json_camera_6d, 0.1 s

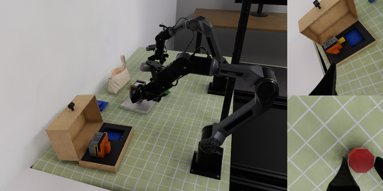R 86 -201 1725, -13 70 71, 89 -23 39, 50. L -7 9 935, -67 48 57, 62 -8 78, 81. Camera 745, 0 -86 -52
{"right": {"position": [0.086, -0.201, 1.725], "rotation": [-0.431, -0.681, 0.592, 0.894, -0.229, 0.386], "gripper": 0.050}, "left": {"position": [-0.007, 0.009, 0.935], "rotation": [-0.415, -0.877, 0.243, 0.618, -0.076, 0.782], "gripper": 0.081}}

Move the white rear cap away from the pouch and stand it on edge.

{"right": {"position": [0.089, -0.226, 1.700], "rotation": [-0.461, -0.704, 0.540, 0.872, -0.247, 0.423], "gripper": 0.055}, "left": {"position": [-0.007, 0.009, 0.935], "rotation": [-0.415, -0.877, 0.242, 0.618, -0.077, 0.783], "gripper": 0.081}}
